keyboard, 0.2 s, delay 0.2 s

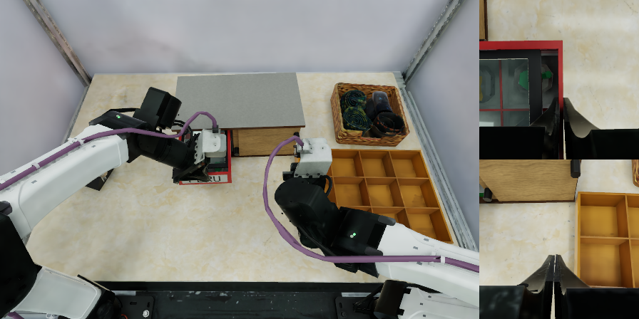R 114 557 273, -1 41 91, 100 0 1, 0. L -90 584 292, 71 70 1, 4 -3 -100, 4. Camera 709, -2 87 50, 100 2 0

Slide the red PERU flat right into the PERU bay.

L> w1 x4
